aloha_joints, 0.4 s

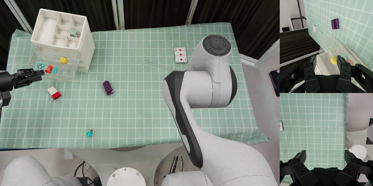R joints 1 -41 0 -153 0 114 46, 335 -244 307, 3 1 -100, -100 1 -3, 85. L joints -50 -71 89 -149 15 138 139, 439 336 239, 42 -77 -48, -4 51 -86, 46. Camera 1 -46 1161, 36 -2 -93, -2 -100 1
[-0.876, -1.241, 1.555, -2.598, 0.265, 2.403, 2.419, 0.54, 0.013, -0.719, -0.001, -2.675, 0.007, 1.983, 0.804, 1.00]

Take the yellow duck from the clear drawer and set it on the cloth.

[-0.975, -1.049, 1.355, -2.496, 0.313, 2.315, 2.307, 0.54, 0.013, -0.719, -0.001, -2.675, 0.007, 1.983, 0.804, 1.00]
